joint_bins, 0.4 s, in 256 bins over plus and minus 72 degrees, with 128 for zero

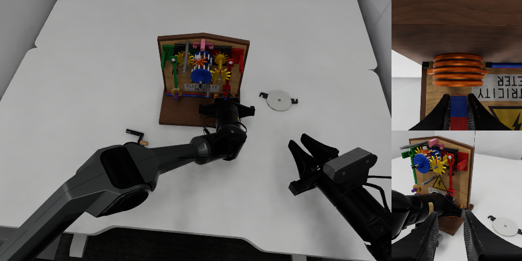R joints -14 70 -10 -57 -58 28, 285 -219 219, 84 52 -17, 53 -85 0, 22. L joints -52 151 -118 81 49 73, 498 -77 62, 89 5 -45, -5 100 0, 14. Camera 16 -43 702, 50 5 -87, 10 -99 0

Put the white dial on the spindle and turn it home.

128 128 128 128 128 128 57 128 128 127 126 128 131 75
